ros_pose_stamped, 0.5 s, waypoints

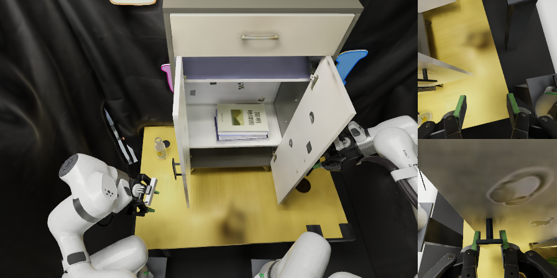R 390 -427 557, -5 69 -72, 100 6 -1, 32. L 214 190 559, 4 -49 -87, -98 14 -12, 61. Camera -88 11 1443, 54 -1 -84, 2 -100 3
right_pose: {position: {x: 0.3903, y: -0.4273, z: 0.5570}, orientation: {x: -0.638, y: -0.675, z: -0.252, w: 0.273}}
right_gripper: {position: 0.0320}
left_pose: {position: {x: 0.2140, y: 0.1901, z: 0.5587}, orientation: {x: 0.623, y: -0.739, z: 0.207, w: 0.151}}
left_gripper: {position: 0.0607}

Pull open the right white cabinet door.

right_pose: {position: {x: 0.3956, y: -0.4365, z: 0.5619}, orientation: {x: -0.619, y: -0.690, z: -0.248, w: 0.282}}
right_gripper: {position: 0.0002}
left_pose: {position: {x: 0.2154, y: 0.1876, z: 0.5620}, orientation: {x: 0.622, y: -0.738, z: 0.212, w: 0.151}}
left_gripper: {position: 0.0602}
